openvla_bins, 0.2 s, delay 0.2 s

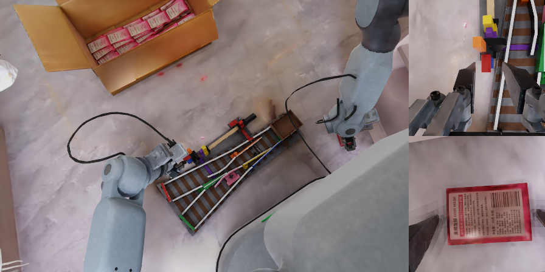R 534 -8 1120, 41 14 90, 19 95 -24, 100. L -69 70 951, 38 -8 92, 60 78 -18, 28. Camera 1089, 0 -25 -97

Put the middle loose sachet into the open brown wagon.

127 129 128 127 129 128 151 128 128 128 128 128 128 71
